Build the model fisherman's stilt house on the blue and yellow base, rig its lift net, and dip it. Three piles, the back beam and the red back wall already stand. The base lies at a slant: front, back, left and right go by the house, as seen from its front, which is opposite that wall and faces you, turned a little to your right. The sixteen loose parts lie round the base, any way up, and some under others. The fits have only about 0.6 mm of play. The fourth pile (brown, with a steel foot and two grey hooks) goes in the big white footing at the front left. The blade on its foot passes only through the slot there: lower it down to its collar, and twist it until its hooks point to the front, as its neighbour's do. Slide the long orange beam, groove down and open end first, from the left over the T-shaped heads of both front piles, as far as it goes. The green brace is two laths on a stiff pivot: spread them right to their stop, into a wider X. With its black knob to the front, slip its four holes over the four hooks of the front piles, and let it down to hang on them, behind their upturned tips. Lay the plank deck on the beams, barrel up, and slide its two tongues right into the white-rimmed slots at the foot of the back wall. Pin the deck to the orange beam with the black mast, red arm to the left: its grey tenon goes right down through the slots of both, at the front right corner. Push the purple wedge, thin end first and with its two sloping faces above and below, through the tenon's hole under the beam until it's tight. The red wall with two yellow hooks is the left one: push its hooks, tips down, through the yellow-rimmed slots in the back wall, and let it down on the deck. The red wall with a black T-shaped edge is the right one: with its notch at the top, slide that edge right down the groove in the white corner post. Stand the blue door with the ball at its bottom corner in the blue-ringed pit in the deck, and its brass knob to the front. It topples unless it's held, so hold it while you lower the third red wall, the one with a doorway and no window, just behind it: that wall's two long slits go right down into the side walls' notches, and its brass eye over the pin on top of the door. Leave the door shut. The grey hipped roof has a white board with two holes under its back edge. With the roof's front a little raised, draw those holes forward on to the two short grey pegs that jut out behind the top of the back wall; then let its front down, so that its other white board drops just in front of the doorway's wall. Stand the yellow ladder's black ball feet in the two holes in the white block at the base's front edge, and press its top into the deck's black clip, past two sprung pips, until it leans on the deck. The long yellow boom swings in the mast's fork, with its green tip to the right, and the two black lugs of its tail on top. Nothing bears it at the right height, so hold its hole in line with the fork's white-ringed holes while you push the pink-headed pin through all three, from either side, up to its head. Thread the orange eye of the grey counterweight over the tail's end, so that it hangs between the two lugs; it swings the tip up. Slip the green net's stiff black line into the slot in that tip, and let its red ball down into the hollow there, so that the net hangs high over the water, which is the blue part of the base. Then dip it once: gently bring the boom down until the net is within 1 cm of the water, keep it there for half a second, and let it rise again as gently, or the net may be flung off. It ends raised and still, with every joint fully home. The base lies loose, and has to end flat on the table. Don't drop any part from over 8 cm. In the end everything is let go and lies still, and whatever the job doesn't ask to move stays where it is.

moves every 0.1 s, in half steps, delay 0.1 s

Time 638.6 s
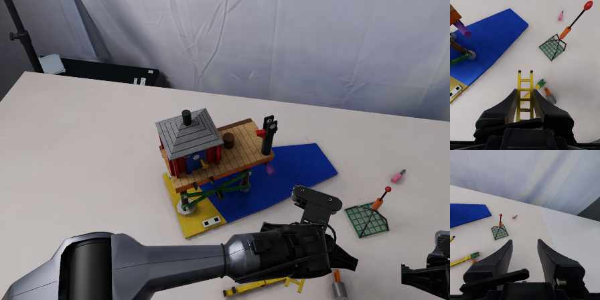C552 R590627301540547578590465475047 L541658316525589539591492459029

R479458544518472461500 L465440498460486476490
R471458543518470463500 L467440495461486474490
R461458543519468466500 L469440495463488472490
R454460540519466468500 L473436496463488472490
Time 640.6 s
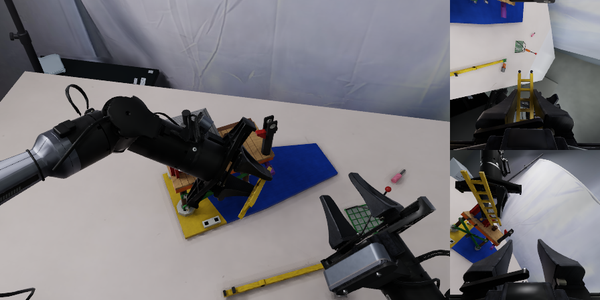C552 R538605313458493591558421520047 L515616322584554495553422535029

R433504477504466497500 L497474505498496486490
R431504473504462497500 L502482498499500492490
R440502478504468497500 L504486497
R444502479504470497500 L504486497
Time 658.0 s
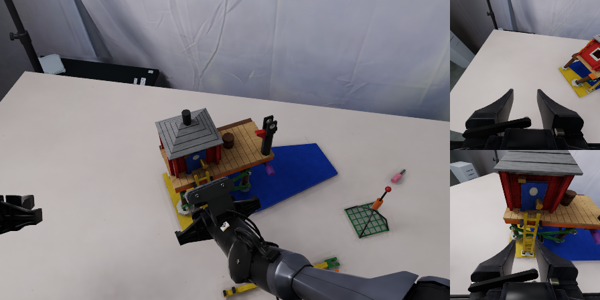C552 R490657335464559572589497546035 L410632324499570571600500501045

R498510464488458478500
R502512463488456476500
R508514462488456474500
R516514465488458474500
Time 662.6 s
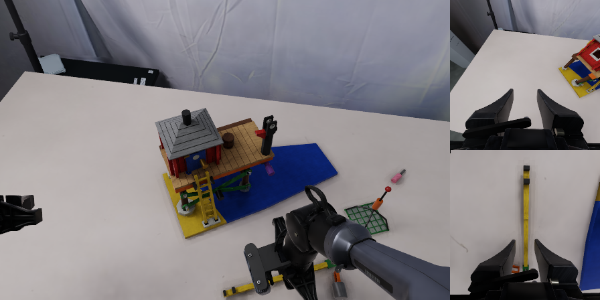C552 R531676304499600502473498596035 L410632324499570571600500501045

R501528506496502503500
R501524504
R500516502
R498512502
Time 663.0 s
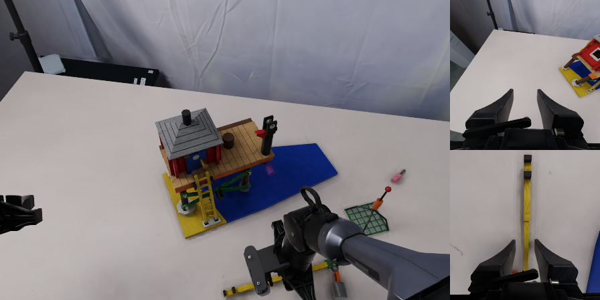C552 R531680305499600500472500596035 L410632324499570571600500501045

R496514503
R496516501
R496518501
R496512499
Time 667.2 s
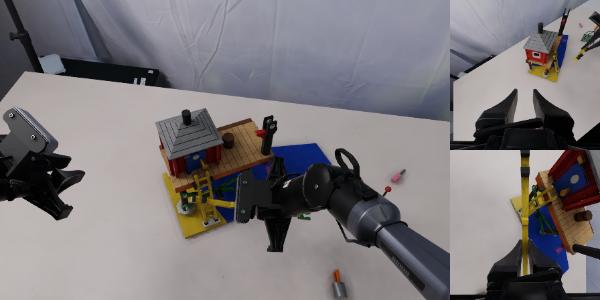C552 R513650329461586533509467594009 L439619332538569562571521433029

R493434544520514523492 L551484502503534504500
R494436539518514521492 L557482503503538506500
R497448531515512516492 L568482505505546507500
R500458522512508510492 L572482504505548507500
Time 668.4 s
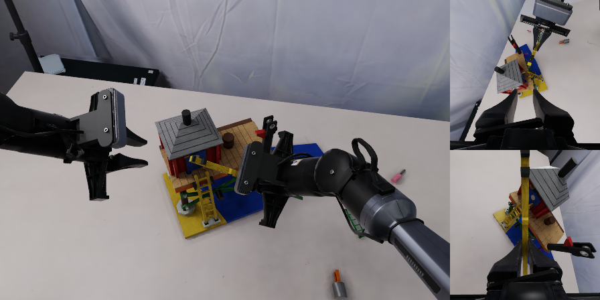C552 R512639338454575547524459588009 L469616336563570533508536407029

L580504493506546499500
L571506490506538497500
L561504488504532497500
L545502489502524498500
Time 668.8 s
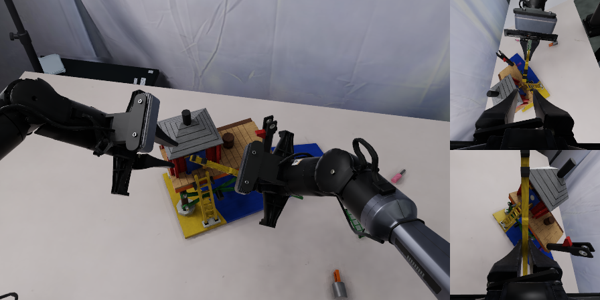C552 R512639338454575547524459588009 L480618336568570521487540409029

L536502494500516498500
L529506493497510496500
L527506493497508496500
L526506496499506496500
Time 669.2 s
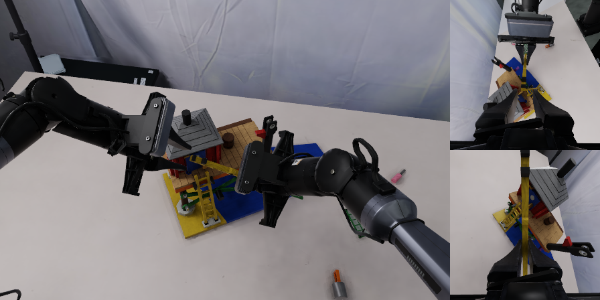C552 R512639338454575547524459588009 L485620335570570516480541411029

L526506498
L524506498
L524508498497504496500
L520506497
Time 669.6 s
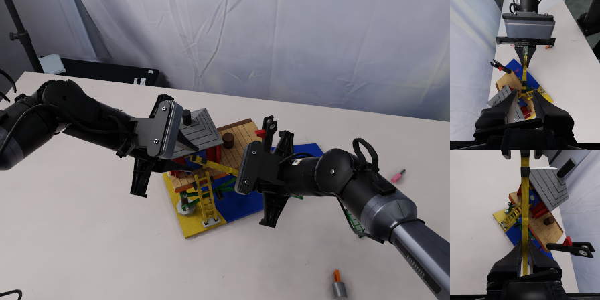C552 R512639338454575547524459588009 L488621336570570516479542412029

L515502495
L511498494
L509498494
L509498494
L509498494
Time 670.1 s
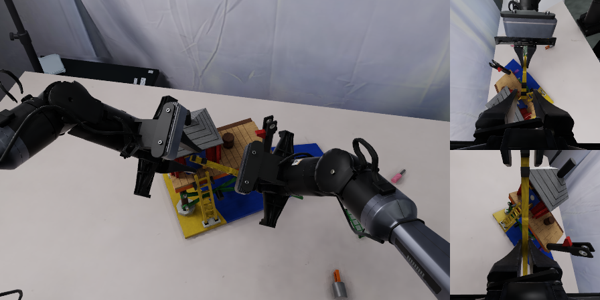C552 R512639338454575547524459588009 L489622336570569515478541412029

L507498495
L504498497
hold
hold
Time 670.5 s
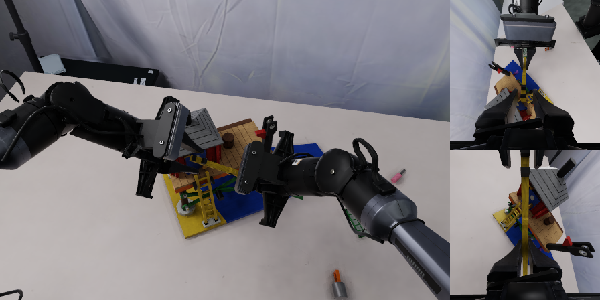C552 R512639338454575547524459588009 L490622335571569514478541411029

hold
L511506502
L517512505500502502500
L520514509
L514508510
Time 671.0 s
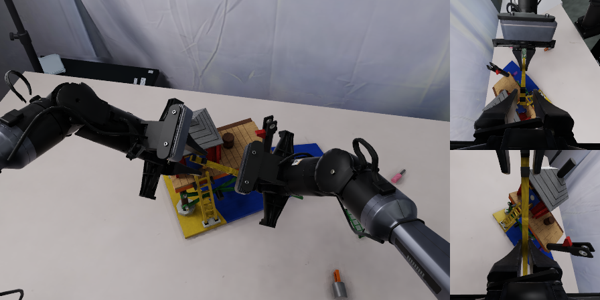C552 R512639338454575547524459588009 L492623335571569513477540411029

L510506511
L510508509
L512510508
L513510508
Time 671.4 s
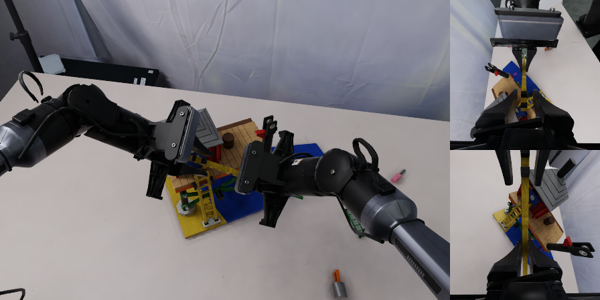C552 R512639338454575547524459588009 L494625336571569512476540411029

L513512506
L509508507
L505504505
L501502504
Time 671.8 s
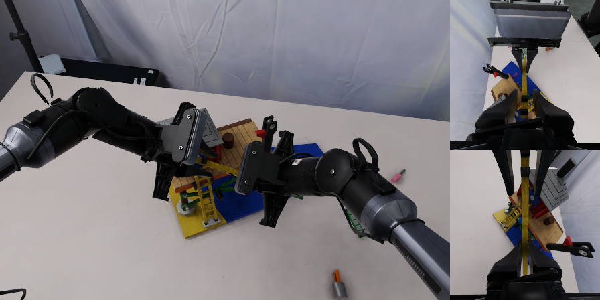C552 R512639338454575547524459588009 L496626337571570513476540412029

hold
hold
L500500502502498500471
L500500502502498500471
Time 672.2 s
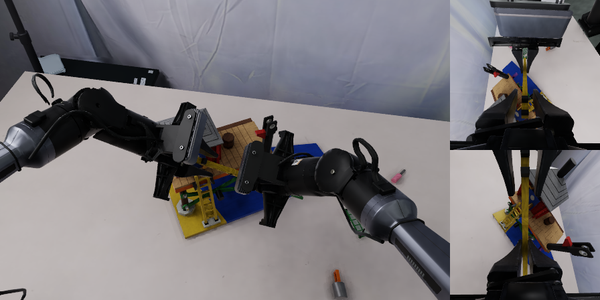C552 R512639338454575547524459588009 L496627337571569513477540412029

L500500500500498500486
L498502500500498500492
L498502500500500500492
L498500500500500500492
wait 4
R500502498500500500529
R500504500500500498529
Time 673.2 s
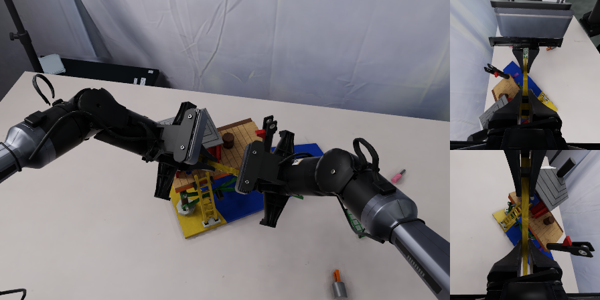C552 R512639338454575547524459588012 L496626337571569514477541412009

R500504500500500498521
hold
R516482487
R528460471
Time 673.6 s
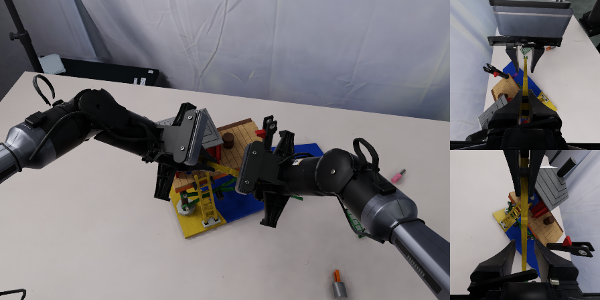C552 R512639338454575547523459588036 L496627337571569513477541412009

R540438471500508500500 L507496503497494496492
R547428478502516502500 L512492508493490493492
R547432488503522504500 L514490512490486491492
R550428498505528505500 L521486515486480488492
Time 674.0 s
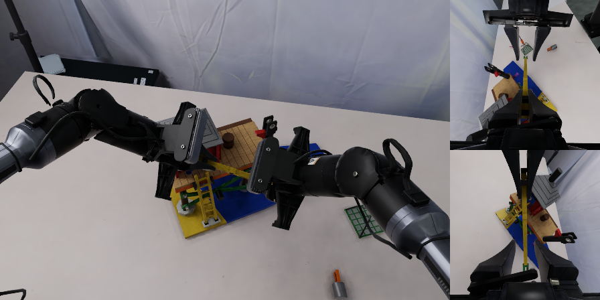C552 R517630333456575549527459587036 L496626337571569514480540411009

R555426503505536507500 L528484520481476485492
R550438506505532505500 L528484520483478485492
R556440509505538507500 L534478523481478481492
R562440510506542509500 L539472526478476479492
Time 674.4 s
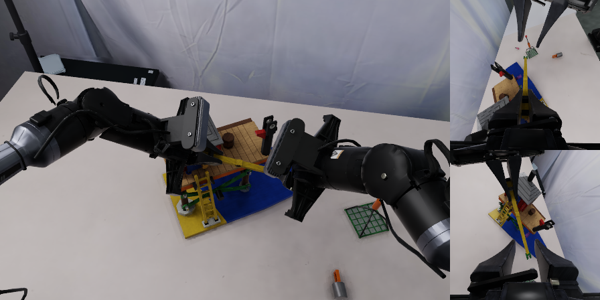C552 R525619333462573557542458580036 L499625340574565517492533406009

R569438513506548511500 L546464531478472475492
R572440516508550513500 L548458535477470473492
R572446518508550513500 L552454542481470471492
R572450520509550515500 L550452546481470469492
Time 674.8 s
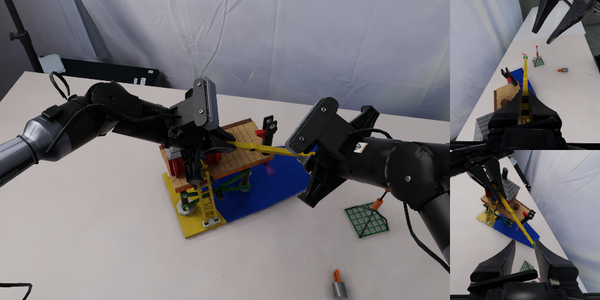C552 R535611335474570567563460566036 L506619345579558521510522403009

R573456522509550515500 L545458553481470469492
R575460522509550517500 L542464558481470469492
R573464524511550516500 L531482562481470473492
R573468526511550516500 L521494563482472477492
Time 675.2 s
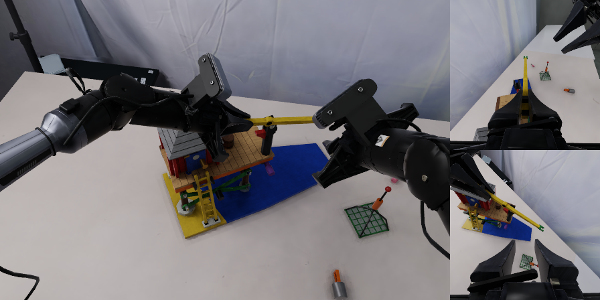C552 R546607338488568573581465546036 L513614353583547530529510405009

R572472531511550516500 L511516545487480484492
R574476532511548516500 L507532529492488491492
R575488536511548516500 L506526513497496496492
R573496539509548517500 L507518503
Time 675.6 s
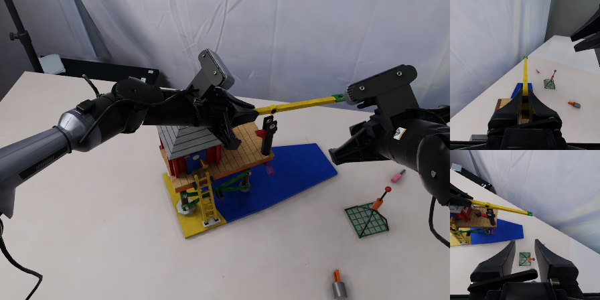C552 R557603341503565576594471521036 L515616360584542535539500408009

R574506540509548517500 L506510499
R574512542509548517500 L506506499
R576522544507548517500 L506508499
R577528546507548517500 L506508499
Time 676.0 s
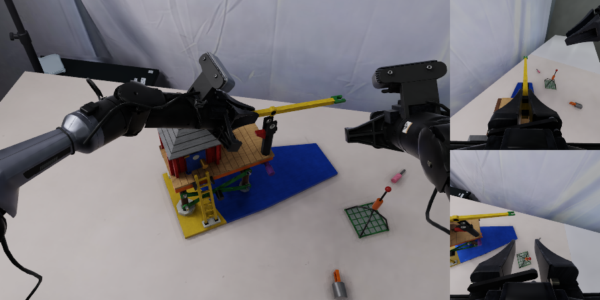C552 R569606346517564575598480494036 L515617360583542536539500408009

R572538545507544517500 L504508499
R568544545507542515500 L504508499
R553536538506532511500 L504506499
R549542537504528510500 L504506499
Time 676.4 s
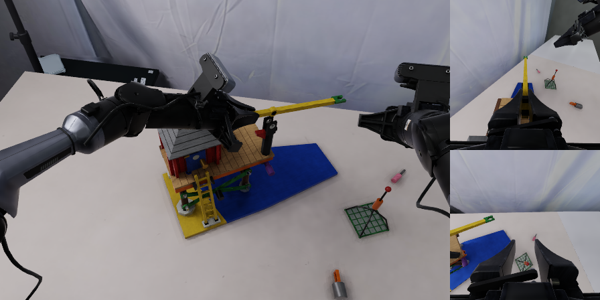C552 R580614352530566569595490469036 L515618360583542536539500408009

R549548537503528508500 L504504497
R551556538503530508500 L502504498
R548564535501528508500 L502502500
R546568533501526508500
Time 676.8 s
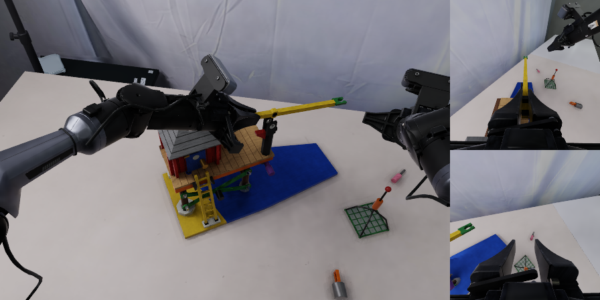C552 R586622356536568564590493456036 L516618360583542535539500408009

R544570531499524508500
R533548525501518506500
R528552522501516504500
R528558522501516504500
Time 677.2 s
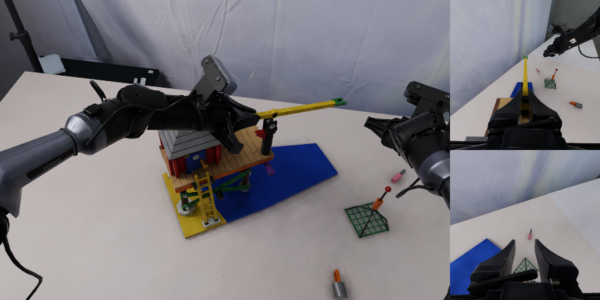C552 R593635359542572556582496443036 L516619360583543535539500408009

R532572523499518504500
R525556518498514502500
R523558516498512502500
R523564516496512503500
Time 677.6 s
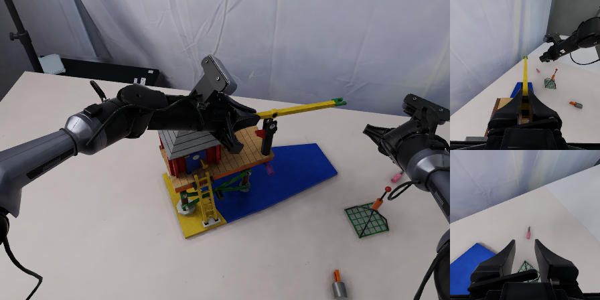C552 R597646361545574549576497436036 L516619360583543535539500408009

R525576516496514503500
R522560511496512503500
R520560509498510502500
R518556509498508502500
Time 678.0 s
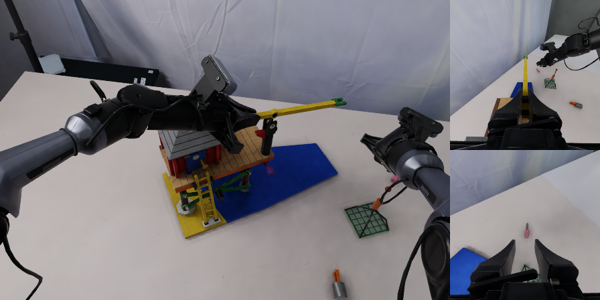C552 R599658362547577543571496430036 L516619360583543535539500408009

R516558510498508502500
R515554506496506501500
R513538506498504500500
R514528510
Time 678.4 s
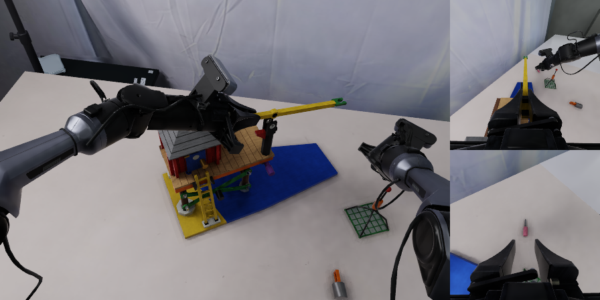C552 R601666361548579539568495427036 L516619360583543535539500408009

R514524512502502500500
R514520514
R514518512
R514518512
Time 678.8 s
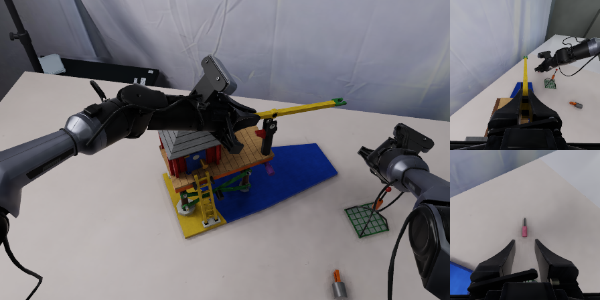C552 R602671362548579538567494426036 L516619360583543535539500408009

R514516510500500500500
R512516510
R510514511
R507510507
